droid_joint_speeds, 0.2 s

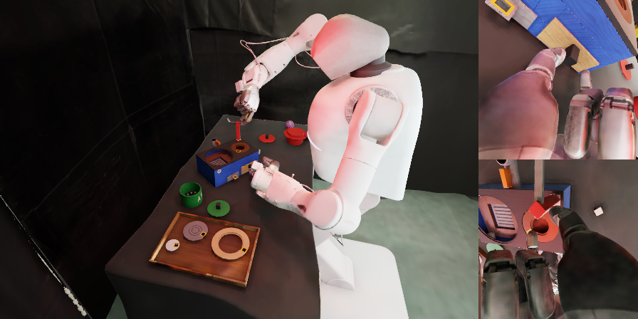R joints 131 -29 -62 86 -131 -46 24, 494 -126 200, 48 12 -87, 19 -98 -3, 33, tips -46 -74 198, -44 -115 198, -24 -78 95, -3 -79 90, 15 -86 80. L joints 22 -38 38 94 93 -41 -16, 387 10 47, 81 -55 -17, -56 -83 0, 34, tips -48 74 196, -47 117 196, -26 77 97, -6 78 92, 12 85 81. Camera 159 968 784, 24 -78 -58, -95 -30 0

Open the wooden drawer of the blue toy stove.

[0.00, 0.00, 0.00, 0.00, 0.00, 0.00, 0.00, 0.63, 0.000, 0.000, 0.000, 0.000, 0.000, 0.000, 0.000, 0.000, 0.000, 0.000, 0.000, 0.000, 0.000, 0.000, 0.000, 0.15, 0.00, -0.20, -0.10, 0.06, 0.10, -0.04, 0.62, 0.000, 0.000, 0.000, 0.000, 0.000, 0.000, 0.000, 0.000, 0.000, 0.000, 0.000, 0.000, 0.000, 0.000, 0.000]
